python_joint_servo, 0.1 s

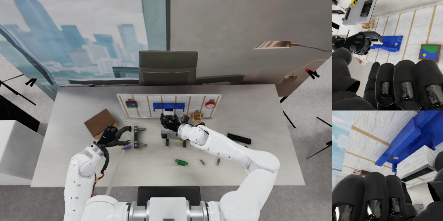R joints -40 -48 8 -99 -141 -9 -6, 521 -12 200, 90 -4 -42, -6 -100 -3, 54, tips -34 -112 199, -22 -181 200, -19 -118 105, -9 -115 98, 5 -116 88. L joints 120 -57 -111 -123 26 -29 -22, 368 192 279, 3 -86 -52, 99 -5 14, 41, tips -27 129 203, -19 174 196, -13 122 113, 1 121 103, 13 122 90. Camera 22 -5 1233, 45 1 -89, -2 -100 -2
right.servo_j([-0.692, -0.832, 0.145, -1.720, -2.456, -0.152, -0.097])
right.gripper.move(0.054)
right.move_thumb(-0.034, -0.112, 0.199)
right.move_index(-0.022, -0.181, 0.200)
right.move_middle(-0.019, -0.118, 0.105)
right.move_ring(-0.009, -0.115, 0.098)
right.move_little(0.005, -0.116, 0.088)
left.servo_j([2.088, -0.988, -1.942, -2.149, 0.459, -0.504, -0.391])
left.gripper.move(0.041)
left.move_thumb(-0.027, 0.129, 0.203)
left.move_index(-0.019, 0.174, 0.196)
left.move_middle(-0.013, 0.122, 0.113)
left.move_ring(0.001, 0.121, 0.103)
left.move_little(0.013, 0.122, 0.090)

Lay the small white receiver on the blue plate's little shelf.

right.servo_j([-0.689, -0.838, 0.146, -1.705, -2.457, -0.146, -0.101])
right.gripper.move(0.011)
right.move_index(-0.022, -0.181, 0.201)
left.gripper.move(0.043)
left.move_index(-0.018, 0.173, 0.196)
